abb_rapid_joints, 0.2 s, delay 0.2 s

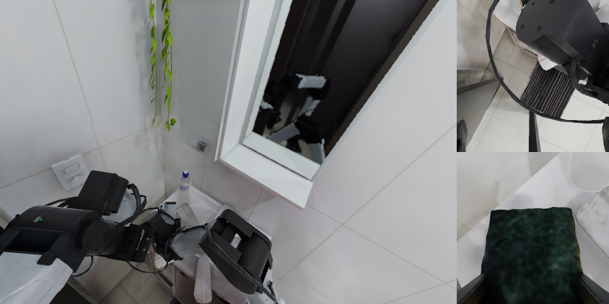R joints 35 123 65 9 30 36, 448 -16 57, 76 -8 -65, -18 -98 -9, 57. L joints -24 85 87 -70 2 3, 299 90 283, 32 -19 -93, -47 -88 2, 97. Camera 48 23 763, 67 -42 -61, -39 -90 19
T_ROB_R: MoveAbsJ [35.4,123.2,65.1,9.3,30.5,36.3], vmax, fine, tool0;
T_ROB_R: g_MoveTo 57.2;
T_ROB_L: MoveAbsJ [-24.1,84.9,86.8,-69.9,2.5,3.5], vmax, fine, tool0;
T_ROB_L: g_MoveTo 97.4;

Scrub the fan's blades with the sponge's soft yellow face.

T_ROB_R: MoveAbsJ [35.6,131.9,70.6,17.9,35.1,37.1], vmax, fine, tool0;
T_ROB_R: g_MoveTo 42.3;
T_ROB_L: MoveAbsJ [-25.5,83.0,86.5,-69.8,-0.4,0.0], vmax, fine, tool0;
T_ROB_L: g_MoveTo 98.2;
